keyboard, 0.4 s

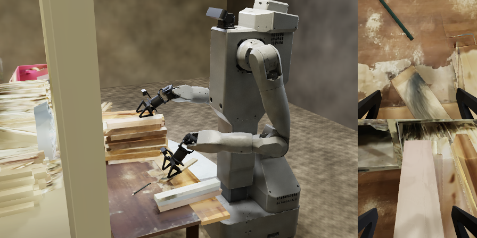R -224 693 1989, -82 51 -26, -29 1 96, 84. L -64 932 1735, -61 77 -20, -32 0 95, 88. Camera 979, 0 34 94, 100 0 0

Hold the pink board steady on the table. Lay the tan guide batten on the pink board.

R> f16 L> d2 f22 w3 z2
